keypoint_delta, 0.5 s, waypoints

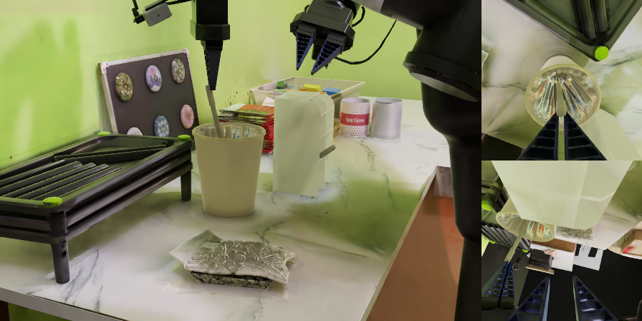R 121 135 1083, -41 69 -60, 91 25 -33, 27. L -49 153 995, -4 100 5, -18 -5 98, 8. Camera 383, 0 28 96, 100 -1 0

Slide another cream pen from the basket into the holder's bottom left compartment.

R434459493537527499549507498 L527438493506496520500500535
